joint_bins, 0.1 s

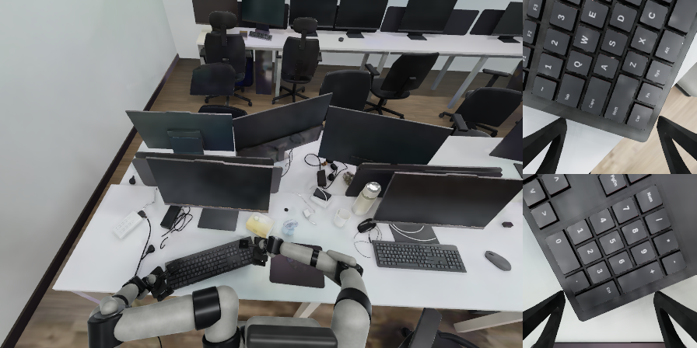R joints -44 17 -71 -99 13 60 -33, 381 90 45, 2 32 -95, 100 -4 1, 84. L joints -34 100 -72 -97 33 -3 -31, 225 477 39, 19 -21 -96, -74 -67 0, 83. Camera -50 76 1176, 64 1 -77, 5 -100 3

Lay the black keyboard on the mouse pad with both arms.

128 133 127 123 129 128 129 232 127 129 126 123 127 132 131 230
